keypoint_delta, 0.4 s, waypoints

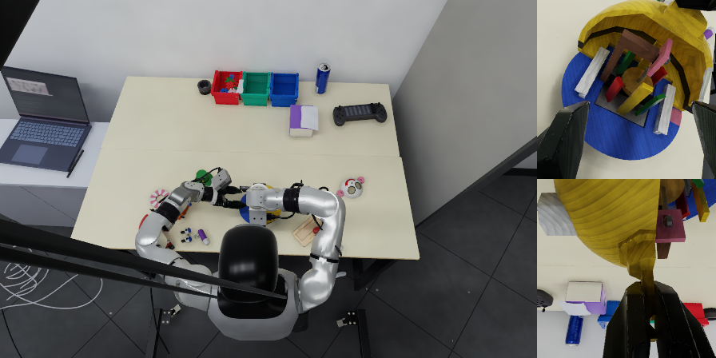R -40 896 429, 4 86 51, -100 2 5, 6. L -110 939 425, 86 50 9, 31 -37 -88, 65. Camera 1058, -2 88 47, 100 2 0

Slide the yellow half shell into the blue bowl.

R489499500491501501504500500 L500500500500500500500500500
